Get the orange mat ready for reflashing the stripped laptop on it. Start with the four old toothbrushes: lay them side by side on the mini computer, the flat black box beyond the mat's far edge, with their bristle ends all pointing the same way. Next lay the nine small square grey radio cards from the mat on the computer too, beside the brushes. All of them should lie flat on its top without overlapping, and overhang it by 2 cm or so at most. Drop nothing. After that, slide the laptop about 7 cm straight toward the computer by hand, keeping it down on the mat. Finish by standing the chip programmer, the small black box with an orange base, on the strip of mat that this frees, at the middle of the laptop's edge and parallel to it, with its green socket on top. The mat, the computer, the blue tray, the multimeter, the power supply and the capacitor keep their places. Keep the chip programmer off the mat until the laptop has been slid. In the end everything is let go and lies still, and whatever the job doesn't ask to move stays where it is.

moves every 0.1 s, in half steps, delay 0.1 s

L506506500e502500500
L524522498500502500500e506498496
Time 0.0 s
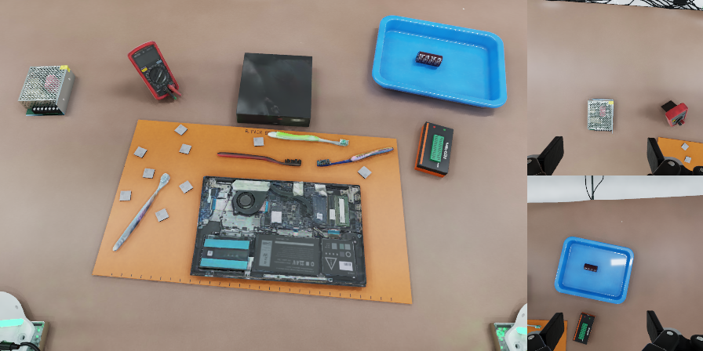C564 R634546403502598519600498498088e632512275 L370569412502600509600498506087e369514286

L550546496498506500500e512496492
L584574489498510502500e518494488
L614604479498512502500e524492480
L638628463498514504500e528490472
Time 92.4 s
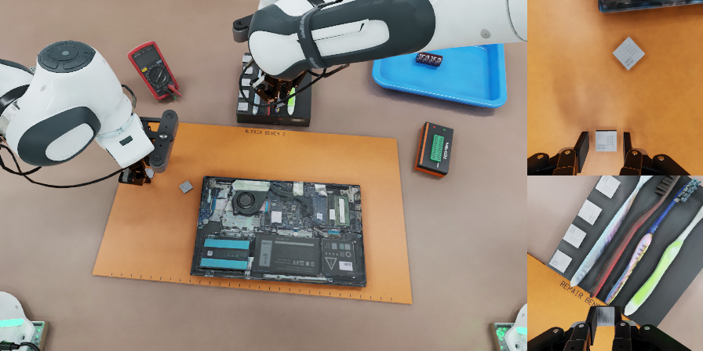C564 R509657373499600499582502557022e583541293 L432676335500600500488500401040e390516282

R557508622502396498490
R555512626502396498490
R549524620502406498490
R543534612502416498490
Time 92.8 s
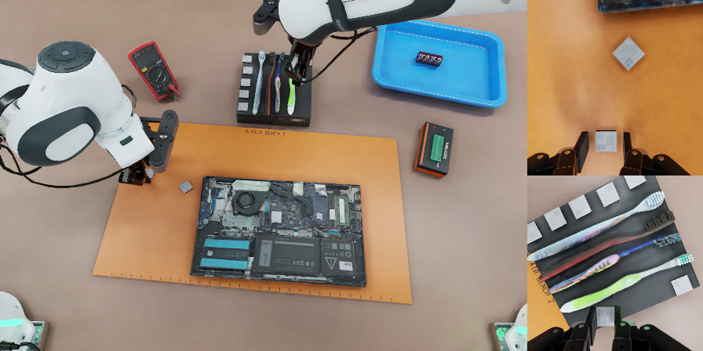C564 R522656390499600498534502594022e590544302 L432676335500600500488500401040e390516282

R525544586504440498490
R508548562504460498490
R494544538502478496490
R486540526504488496490
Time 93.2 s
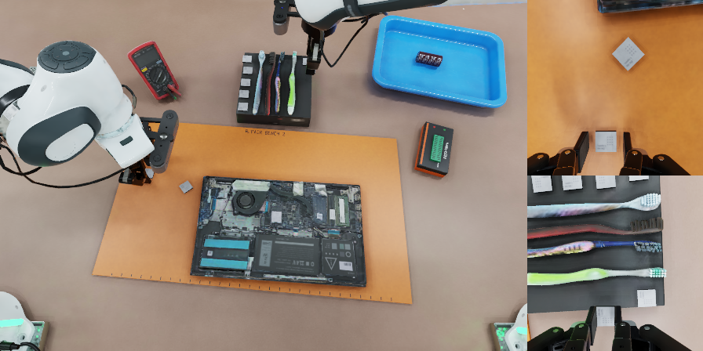C564 R527661399499600498509502600022e592550308 L433676335500600500488500401040e390516282

R486532522504494498490
R488526520
R490522522
R490520524
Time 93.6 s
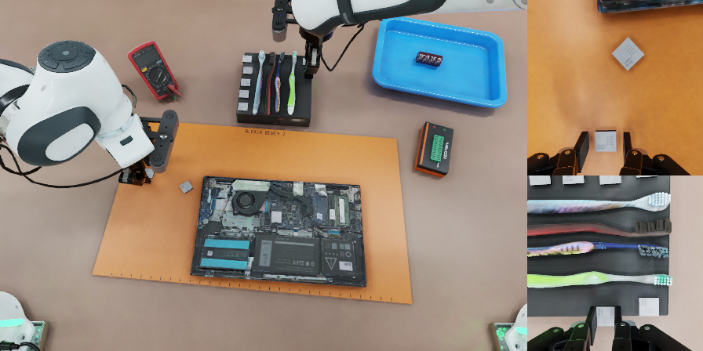C564 R527664399500600497507503600022e591552309 L433675335500600500488500401040e390516282

R490518524
R490518524
R490516524
R490516524
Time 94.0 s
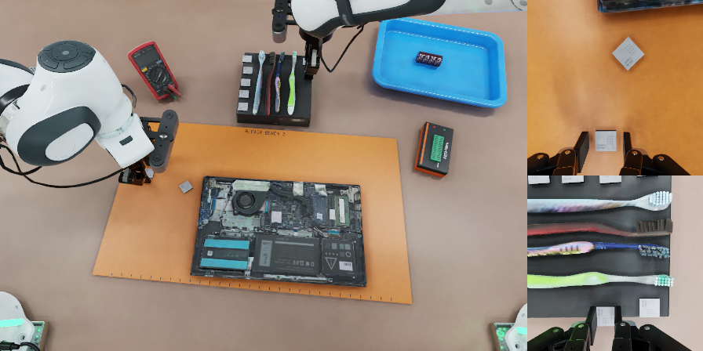C564 R527665399500600497507503600022e591552309 L432675335500600500488500401040e390516282

R490514520
R492508516
R496502512
R498496506
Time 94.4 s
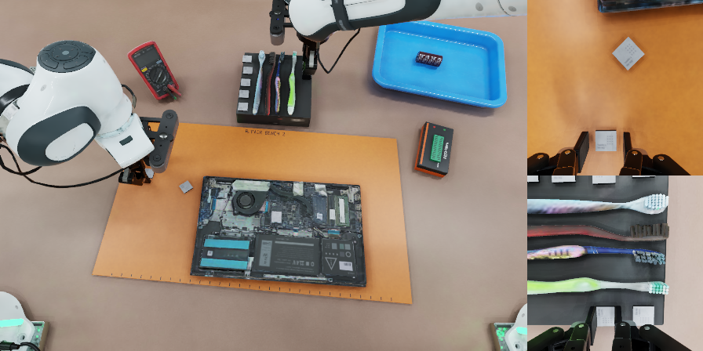C564 R526667401500600499505501600022e591555311 L432675335500600500488500401040e390516282

hold
R502498494
R502498492
R502498494
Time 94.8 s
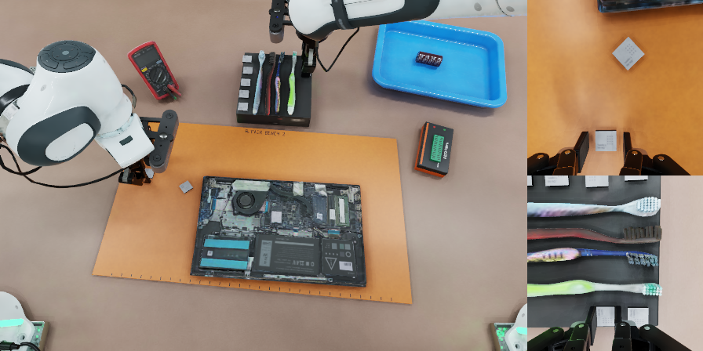C564 R525667403500600500506500600022e591556311 L432675335500600500488500401040e390516282

R504498494
R504498494
R504498494
R504498494
R504498494
R504498496
R504498496
R502496496
R502496496
R502496496
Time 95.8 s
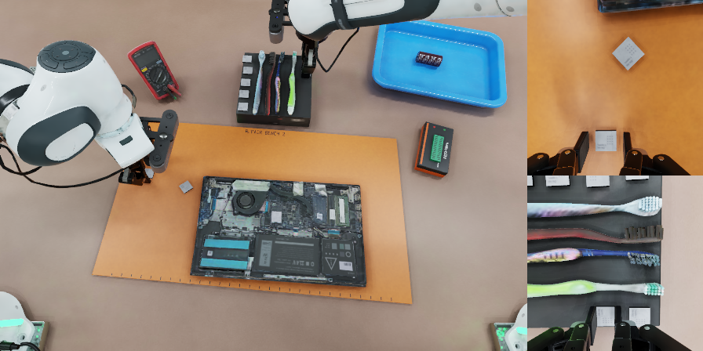C564 R525667402500600499507501600022e591556311 L432675335500600500488500401040e390516282

R502496496
R502498498
hold
hold
hold
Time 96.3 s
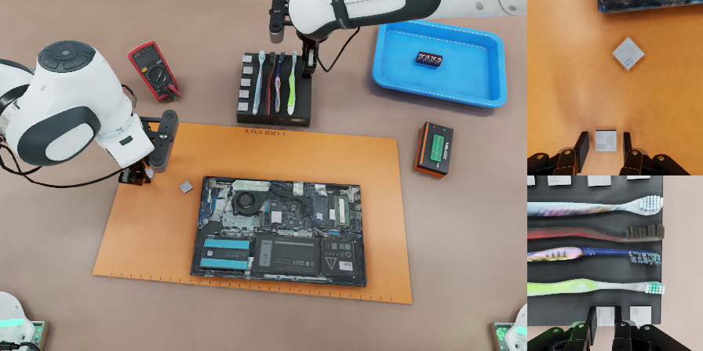C564 R525667402500600499507501600022e591555311 L432675335500600500488500401040e390516282

hold
hold
R500500502500500500514 L500500500500500500460
R500500502500500500508 L500502500500500500460
R500496502500500500508 L500502500500500500461
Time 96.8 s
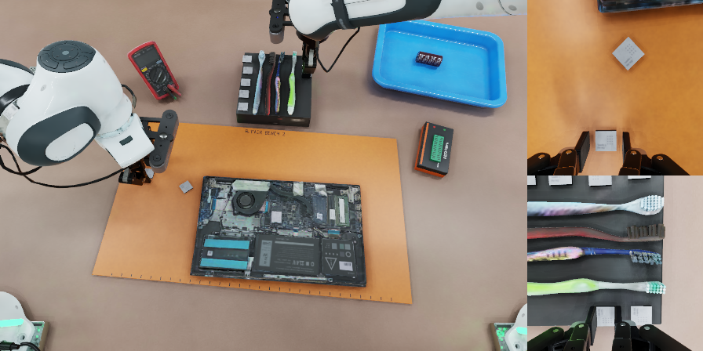C564 R525667402500600499507501600024e591555311 L432675335500600500488500401030e390516282

R500494502 L500502500500500500478
R500482502 L500502500500500500478
R500470502 L500502500500500500478
R502460500 L500494500
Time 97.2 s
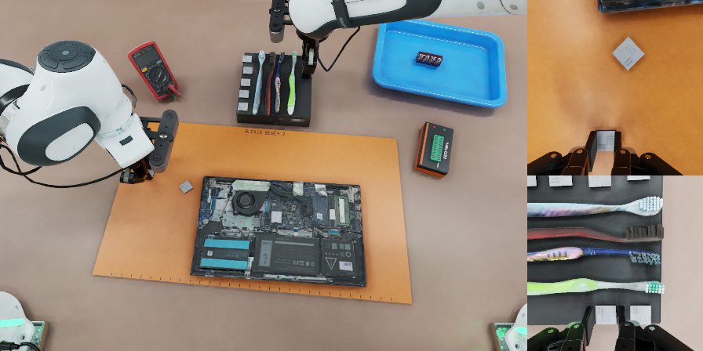C564 R525665402500600499507501600029e591554310 L432675335500600500488500401022e390516282

R502454500 L500488500
R520462488500514500500 L500458500
R536474476500526500500 L502430500
R574488447498550500540 L524404510
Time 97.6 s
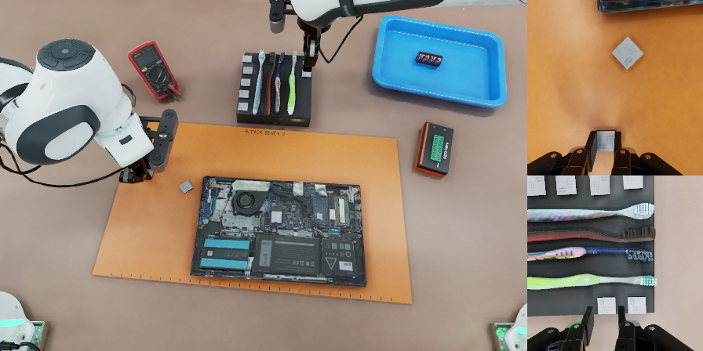C564 R526660401500600500510500600029e592551309 L432674335499600500488499401022e389515281

R601496427500570500540 L546388518
R623498409500584502540 L590408535502498496490
R635494393500592504540 L626436547
R639490387500596506531 L656472559
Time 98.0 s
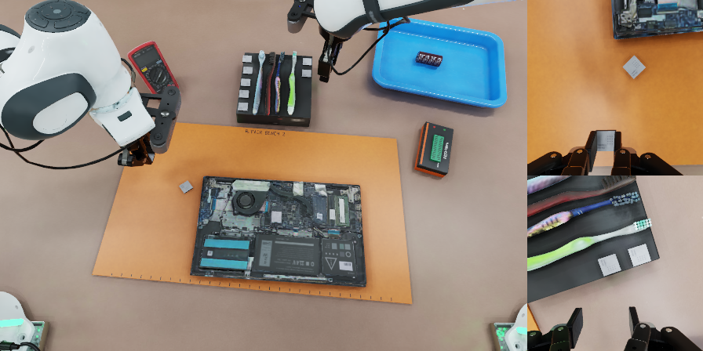C564 R543660392503600499548499588065e597538302 L440658339500600502488502401022e385512274

R639488385500598506520 L673500567496496498490
R635488385502598506508 L683522575494496500490
R631488389502598506500 L685536581494496502490
R625488391502598506500 L687542585494496502490
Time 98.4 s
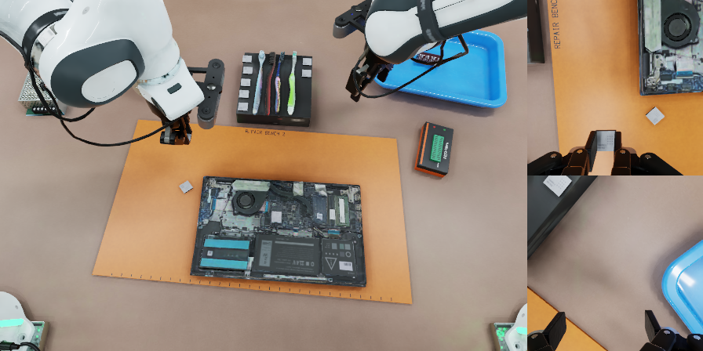C564 R562660379503600499581498559085e604526292 L460652346501600503490503401022e392515278

R623488395504598508500 L687540587494496502490
R621486401504598508500 L687536589
R619486403506598508500 L685534589
R607504413506590508500 L685532591498498500490
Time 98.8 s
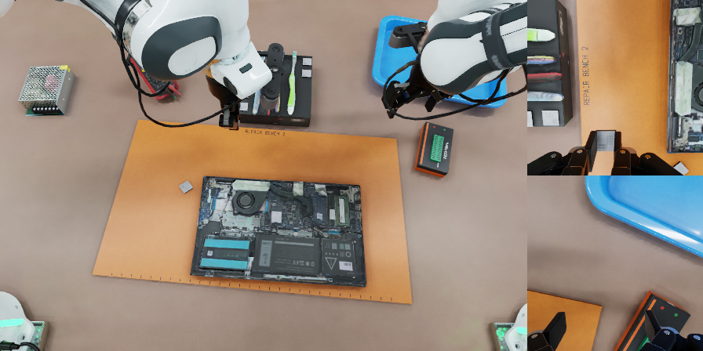C564 R583660363503600498599497512085e613517282 L486654356500600501491501400022e406526288

R597522423506582506500 L685534591
R566540447506558506500 L671544585
R540550474506538504500 L659554581498496500490
R514550498504522504500 L619564565
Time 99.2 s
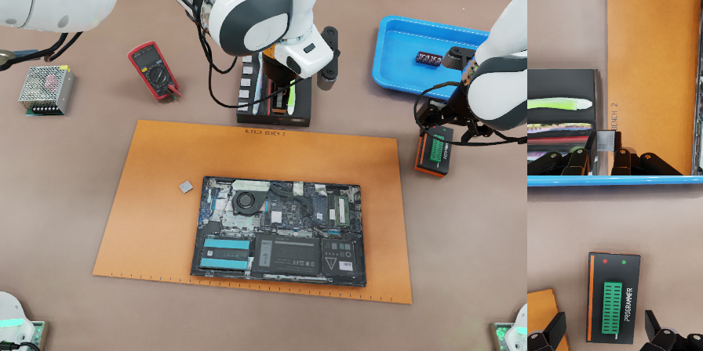C564 R599665350501600498597498474085e620513276 L510653365500600501492501400022e420542296

R500550518504512504500 L584570553
R494546528504508502500 L548566540
R492544532 L524558530
R494536532 L510544524
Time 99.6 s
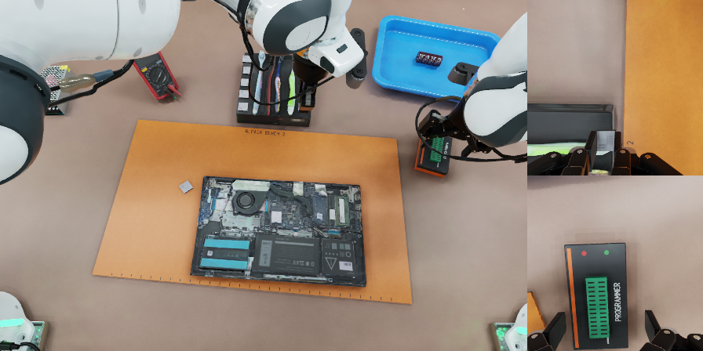C564 R600671346500600498594499466085e618514278 L522660371499600500493500400022e428559300

R494526536 L504536518
R494518538504498502500 L502530516
R494512538 L500530514
R494508540504498504500 L500530514
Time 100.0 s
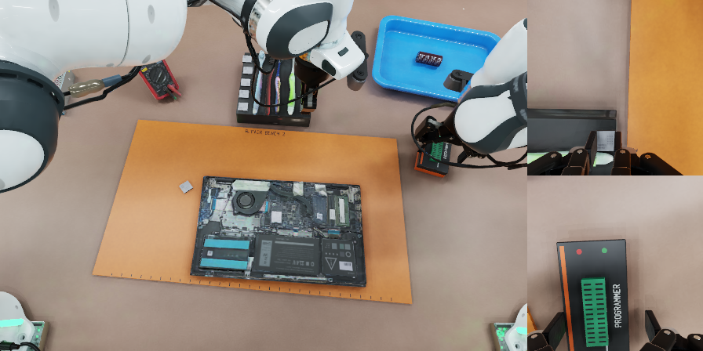C564 R600675346501600498594498466085e615516281 L523662371500600501493501400022e429562301

R494506540504498504500 L500530514
R494506538504496504500 L500530514
R494506538504496502500 L500530514
R494506532 L500530514
